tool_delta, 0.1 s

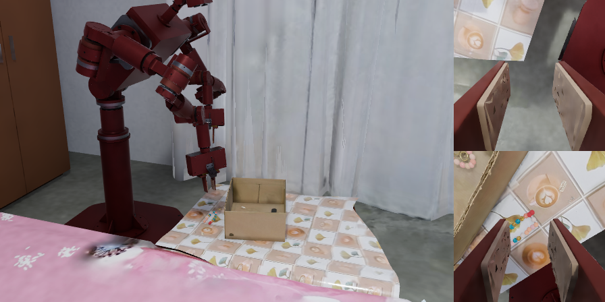R -64 741 1632, 10 99 -6, -86 6 -51, 24. L -78 694 2038, 4 97 -26, -100 4 1, 27. Camera 905, 0 34 94, 100 0 0

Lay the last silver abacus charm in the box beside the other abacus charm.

R505513501497503512499 L500500500500500500499
